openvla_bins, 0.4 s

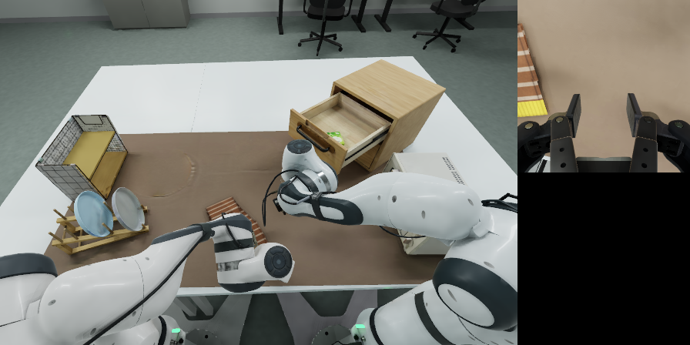R 120 141 966, 2 63 77, 93 -30 22, 48. L -18 302 889, -18 30 94, 36 91 -22, 50. Camera 956, -2 -64 -77

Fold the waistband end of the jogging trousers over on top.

128 128 128 128 128 128 141 132 136 124 113 133 126 149
